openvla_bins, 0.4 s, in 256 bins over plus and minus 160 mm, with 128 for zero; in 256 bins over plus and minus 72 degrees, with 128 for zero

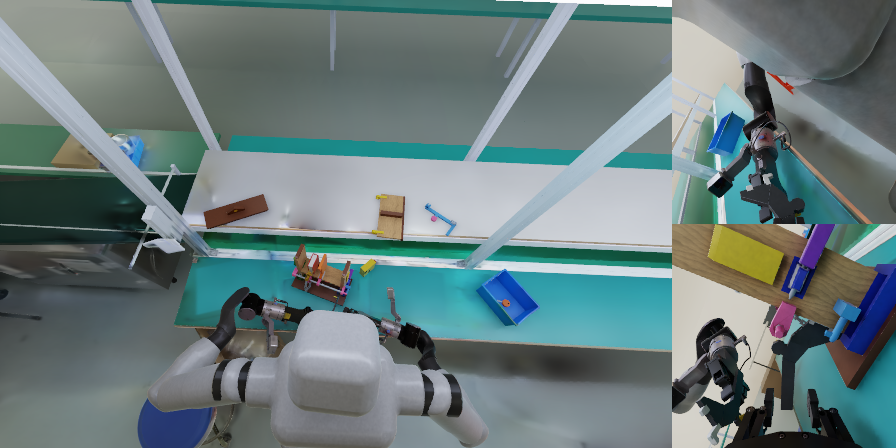R 45 342 1106, -93 -32 16, 11 15 98, 32. L -63 358 1034, 93 30 21, -37 83 42, 14. Camera 1196, 2 -49 -87

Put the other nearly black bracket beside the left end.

128 128 128 128 128 128 78 128 128 128 128 128 128 0
